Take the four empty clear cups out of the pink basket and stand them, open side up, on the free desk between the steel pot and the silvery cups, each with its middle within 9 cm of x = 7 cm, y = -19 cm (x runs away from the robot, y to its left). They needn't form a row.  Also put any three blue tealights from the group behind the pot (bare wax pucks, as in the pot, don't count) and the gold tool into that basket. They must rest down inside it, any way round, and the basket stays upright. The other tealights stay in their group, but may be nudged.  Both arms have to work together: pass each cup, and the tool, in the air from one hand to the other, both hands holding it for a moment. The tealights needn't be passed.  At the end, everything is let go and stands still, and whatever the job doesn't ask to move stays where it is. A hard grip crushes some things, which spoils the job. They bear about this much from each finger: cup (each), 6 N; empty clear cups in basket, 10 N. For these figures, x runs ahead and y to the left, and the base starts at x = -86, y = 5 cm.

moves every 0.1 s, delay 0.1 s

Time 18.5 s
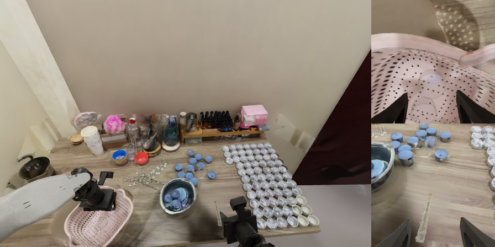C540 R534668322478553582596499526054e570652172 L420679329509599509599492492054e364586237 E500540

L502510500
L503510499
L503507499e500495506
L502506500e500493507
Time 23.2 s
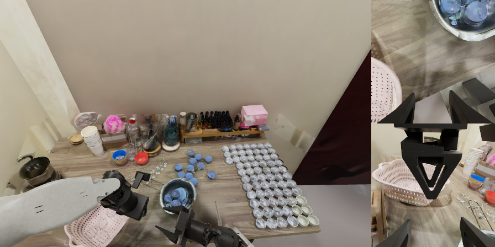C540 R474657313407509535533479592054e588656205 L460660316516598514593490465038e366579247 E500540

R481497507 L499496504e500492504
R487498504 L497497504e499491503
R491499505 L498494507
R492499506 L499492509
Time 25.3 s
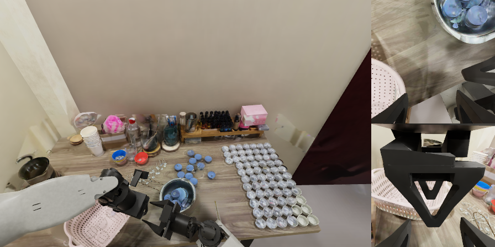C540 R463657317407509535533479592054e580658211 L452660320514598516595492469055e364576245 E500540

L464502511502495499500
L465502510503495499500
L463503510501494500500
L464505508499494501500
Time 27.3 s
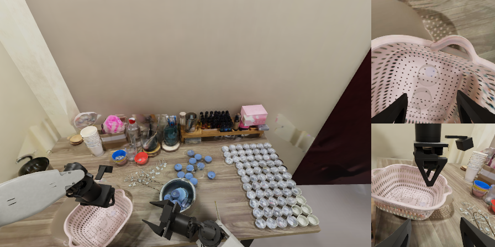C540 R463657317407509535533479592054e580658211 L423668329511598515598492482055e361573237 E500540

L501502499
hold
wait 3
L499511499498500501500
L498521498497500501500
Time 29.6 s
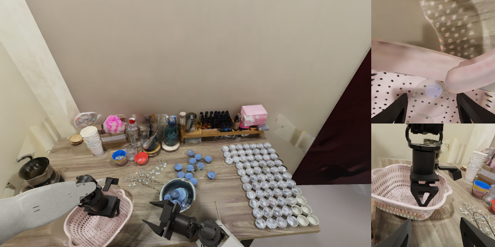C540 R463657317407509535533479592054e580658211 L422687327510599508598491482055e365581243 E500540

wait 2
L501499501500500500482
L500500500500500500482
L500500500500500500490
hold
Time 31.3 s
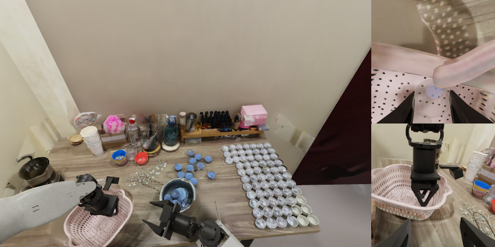C540 R463657317407509535533479592054e580658211 L424684328511599511598491482039e364580242 E500540

L498484502505500499500
L498481503505500499500
L498478503505499499500
L501471501503499500500
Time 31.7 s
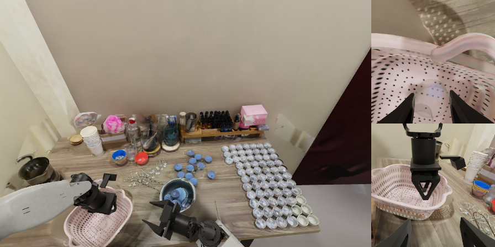C540 R463657317407509535533479592054e580658211 L423678329512598517598491481039e362577239 E500540

L505464499
L505467500
R500500501 L514473497502502499500
R500499501 L523479492503504499500
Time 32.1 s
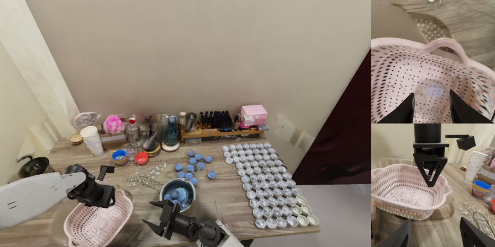C540 R463657317407509535533479592054e580658211 L426665329512597519598492481039e361574236 E500540

R500498501 L525484490502505499500
R501499502 L528491490500505500500
R501499502 L532495490498504501500
L532497491498504500500
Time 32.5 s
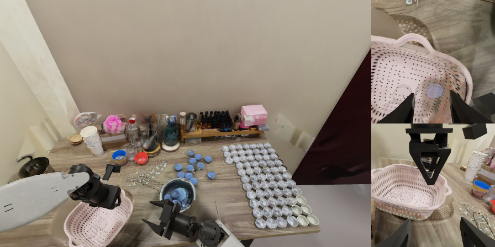C540 R463657317407509535533479592054e580658211 L435661325512597519597492477039e361574237 E500540

L538497489500506499500
R500499500 L533498490502505500500
R500499501 L531499489502504499500
L519500492
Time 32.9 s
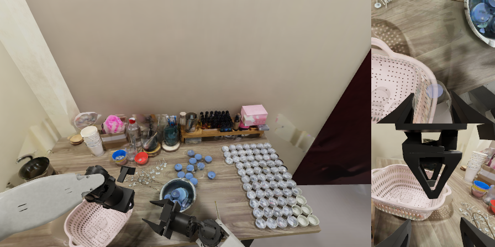C540 R463657317407509535533479592054e580658211 L448660322515597520595492470039e363576242 E500540

L515500493499503500500
L514501493
L515501494499502501500
L515500494
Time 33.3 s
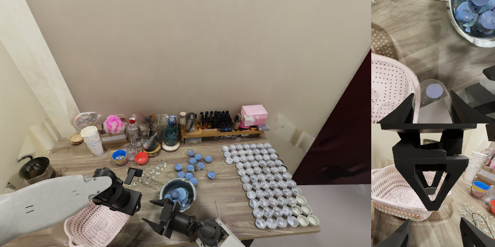C540 R463657317407509535533479592054e580658211 L453660320515597518594492468039e364578244 E500540

R500499500 L512500495499502500500
L509500496
L508501497
L509500496499502500500e502497508
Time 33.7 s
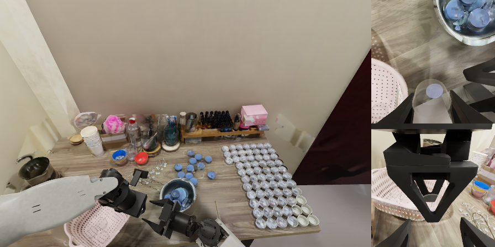C540 R463657317407509535533479592054e580658211 L457660319515597517594492467039e365578247 E500540

L509500496e503497508
L507497500
L505495503
L502498500
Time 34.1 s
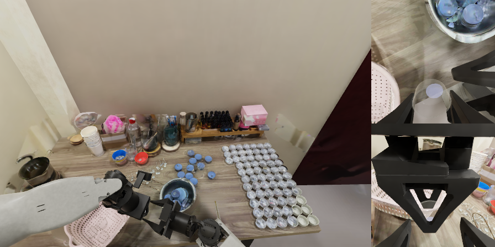C540 R463657317407509535533479592054e579658212 L459660317515598516593491465039e366578248 E500540

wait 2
R496502502
R492505502
R490505502
R492504500
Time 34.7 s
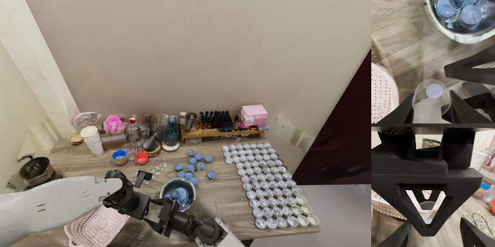C540 R462658318407509535533479592054e578658212 L459660317515598516593491465039e366578249 E500540

R493502500
R493501502
R492501503
R492500503
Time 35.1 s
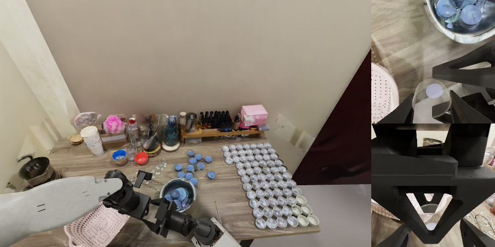C540 R459658319407509535533480592054e576658213 L459660317515598516593491465039e366578249 E500540

R494500502
R496500500
hold
hold
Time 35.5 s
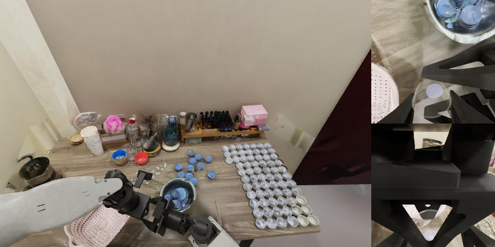C540 R458658320407509535533479592054e575658214 L459660317515598516593491465039e366578249 E500540

hold
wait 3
R499502499
R498504497
R498503498
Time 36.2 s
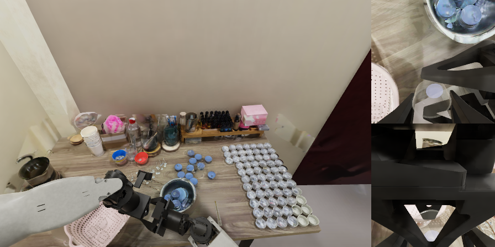C540 R457659319407509535533479592054e575658214 L459660317515598516593491465039e366578249 E500540

hold
hold
hold
hold
R501500499500500500483
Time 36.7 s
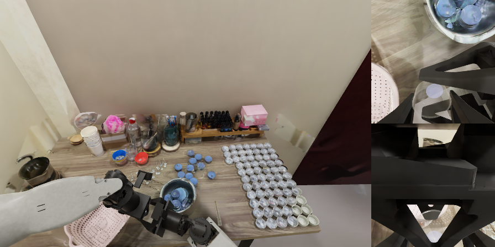C540 R457659319407509535533479592054e574658214 L459660317515598516593491465039e366578249 E500540

R501500499500500500483
R500500500500500500491
hold
hold
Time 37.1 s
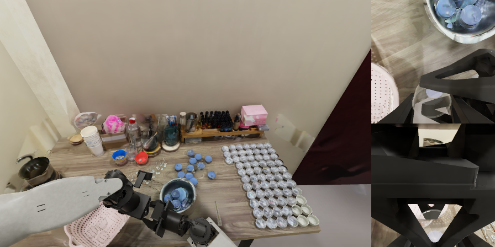C540 R457659319407509535533479592039e574658214 L459660317515598516593491465039e366578249 E500540

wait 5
L500500500500500500517
L500500500500500500517
L500500500500500500511
hold
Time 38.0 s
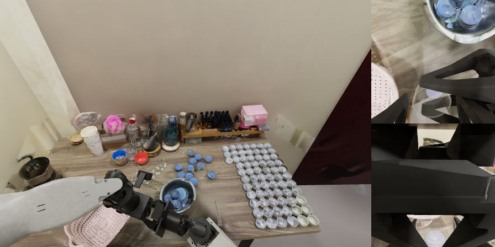C540 R457659319407509535533479592039e574658214 L459660317515598516593491465055e366578249 E500540

hold
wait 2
R501503500 L499493499
R501506501 L498486498
R516506498498505500500 L492488499
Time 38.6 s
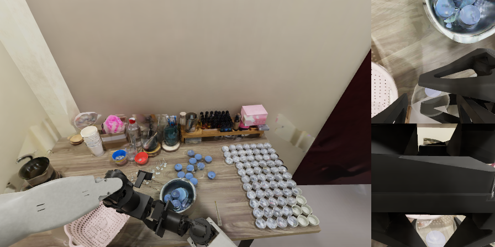C540 R457660319407508535533479592039e575658212 L460658317516598516593491465055e365577248 E500540

R530505495496509499500 L485495501502500500500
R537505490495511499500 L482500501
R539507489495510499500 L482502500502500500500
R538505489495510499500 L483503500502500499500
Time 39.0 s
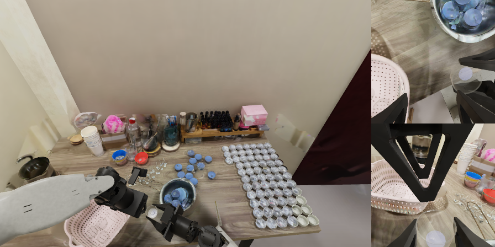C540 R469661318413512547545483588039e579657203 L455655318516597519593492464055e363575244 E500540

R536503490496510499500 L482503499502499499500
R536504493495511500500 L482504498502499499500
R537506496495511500500 L482504498
R536507497495511500500 L483504498501500500500
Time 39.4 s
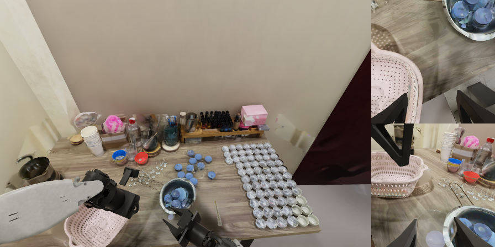C540 R484662316421515560558488580039e584656192 L449656318517596522593492464055e361573238 E500540

R535507500495511499500 L484505499502500499500
R535508504495511499500 L482505499
R533507506495511500500 L481506498502499499500
R532509510495511500500 L482506498
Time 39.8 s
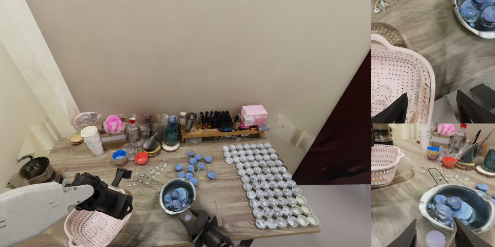C540 R499665319432520570570492571039e586654184 L443656319519595526592492463055e359571233 E500540

R530510513495510500500 L482507497
R529509515496510500500 L483507498
R529509517496511500500 L483506499
R529510518495511500500 L483506498
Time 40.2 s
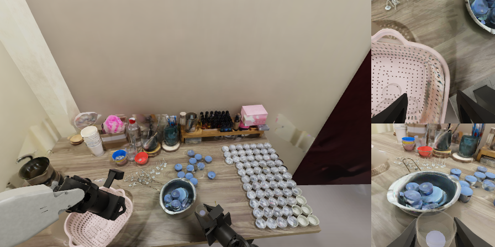C540 R512667325443524579580494560039e584654182 L437658319520594527593491463055e358569229 E500540

R528511517495511500500 L482506498
R529511518495511500500 L482507497
R529511518495511500500 L482507497
R528510518496510500500 L483507497
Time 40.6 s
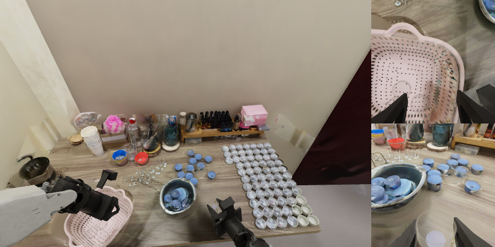C540 R524672332456531585588497547039e581654183 L431659319520594527593491463055e357568226 E500540

R527510519496510500500 L482507498
R529510521496511500500 L482508498
R528510521496511500500 L483508497498499501500
R516514519497507500500 L485509497497499501500
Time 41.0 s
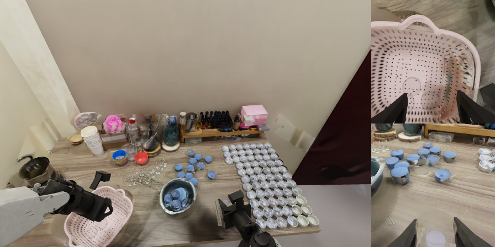C540 R536677340470536588594499533039e577655186 L425661319519595527593492464055e357567224 E500540

R505517517499504500500 L488509497496500501500
R502518515 L490509498496500502500
R501514513 L493508498497500501500
R501510510499501501500 L495507498498500501500
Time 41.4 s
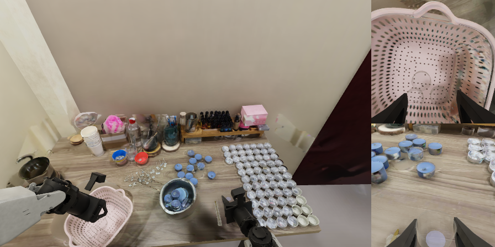C540 R538684345473537589596499529039e574657190 L421663319517596523593492465055e357567224 E500540

R500505507 L497505498
R499503504 L496507498497501501500
R500504502 L495509498497501501500
R500504501 L495509498497500501500
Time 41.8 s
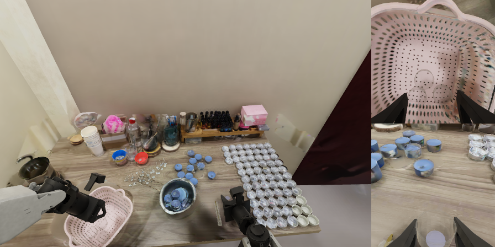C540 R538686347474538589596499529039e573657192 L419665319516597521593492464055e357568224 E500540

R500504501 L496509497497500500500
R500503501 L495509497497500500500
R500503501 L495509497497500501500
L497506498
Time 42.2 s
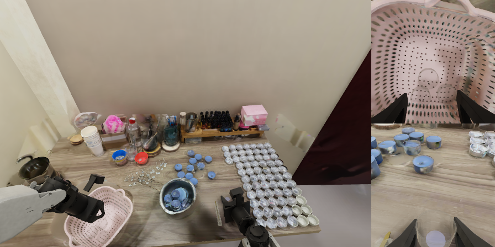C540 R538687347474538589596499529039e573657192 L417667319515597518593492465055e357568225 E500540

L500504498
L500503498
L500503498
L500503498
L500502498
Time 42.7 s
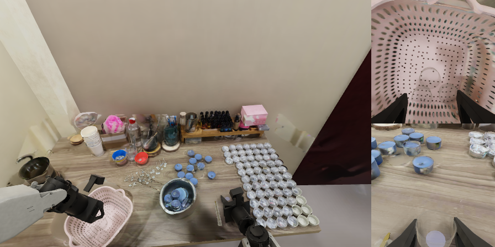C540 R538687347474537589596500529039e573657192 L417667319515597517593492465055e357569226 E500540

hold
hold
hold
R500500500500500499516 L499512498497500501500
R500500500500500499516 L498523497494500502500
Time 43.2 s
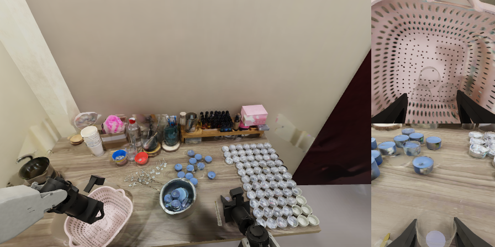C540 R538687347474538589596500529045e573657192 L417669318514598516593492465055e358570227 E500540

R500498499500500500510 L499530496493500503500
R500495499 L502528497493500502500
R500495499 L502517499496500501500
R501494498 L501513502
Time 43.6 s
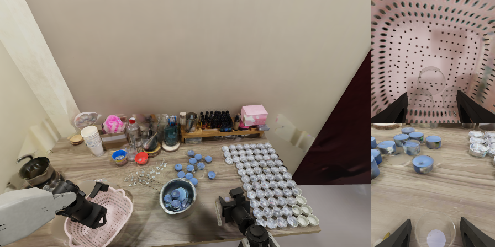C540 R538687347474538589596500529054e573657192 L416680317512599507594491466055e359573232 E500540

R501491498 L502512502
R501491497 L500512501e503510501
R501492496 L502509500e502509500
R501492496 L503508499
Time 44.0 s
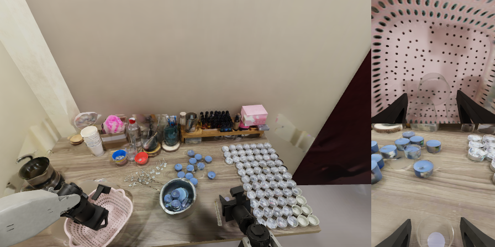C540 R538684346474538589596500528054e573657191 L417683318511599507594492466055e360576233 E500540

R501492497 L501509497
R501492497 L501506500
R501492497 L501504501
R501492496 L502504501
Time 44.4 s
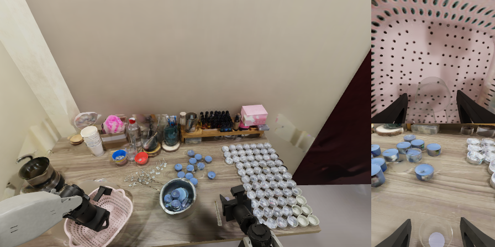C540 R538681346474538589596500528054e573657191 L417685317511599506594492466055e361577234 E500540

R501495497 L502503501
R501498498
hold
hold
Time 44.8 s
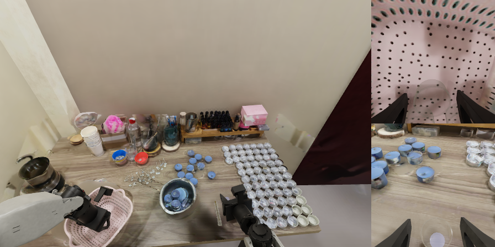C540 R538680345474538589596500528054e573657190 L417686317511599506594492466055e361578234 E500540

hold
hold
hold
L500499500500500500483
L500500500500500500483
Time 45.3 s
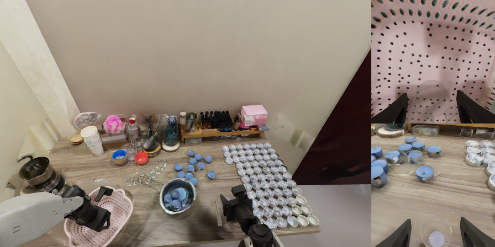C540 R538680345474538589596500529054e573657190 L417686317511599507594492466048e361578234 E500540

L500500500500500500491
hold
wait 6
R488495492502495500500 L500498501
R476491484504490500500 L500496501501500500500
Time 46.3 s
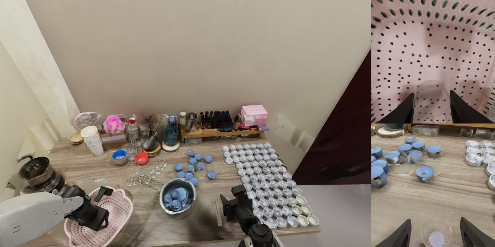C540 R538679344473537589596500529054e575656189 L417686317511599507594492466040e361578234 E500540

R473491481504488501500 L500495502
R473493480504488501500 L500494502502500499500
R472491480505488500500 L500492503503500499500
R476491483505489500500 L499491503
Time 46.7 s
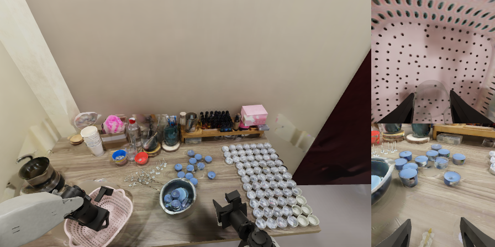C540 R527675337458531585589498545054e580655186 L418685317512599508593491465040e361577234 E500540

R473491482504488501500 L499489505503500499500
R472490481504488501500 L500487506504500499500
R475490482505489500500 L499487505504500499500
R474490481505489500500 L499485505504500499500
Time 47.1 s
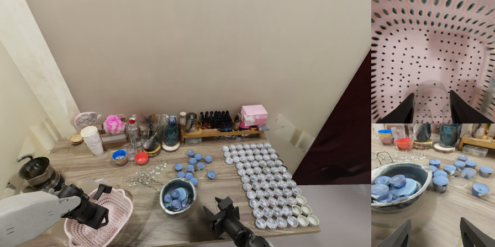C540 R516671329444526579581496558054e584654185 L418682318514598512593491465040e360576232 E500540

R472491480505488500500 L500483506505500498500
R474491482504489501500 L500483506505500498500
R474491484504488501500 L502475504506499498500
R473489484505488501500 L505466502508499497500
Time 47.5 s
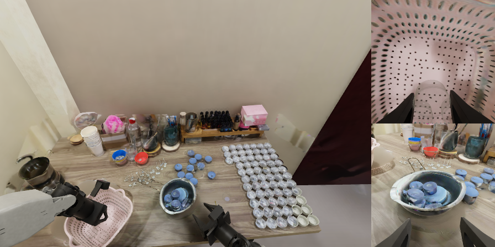C540 R506668321432521570571494570054e588654185 L419676320516597518593491464040e358573228 E500540

R474489487505489500500 L506464501508500497500
R472489489505489500500 L513472500504500500500
R469489490506487501500 L525479498500500501500
R472490492505488501500 L531483498498501500500
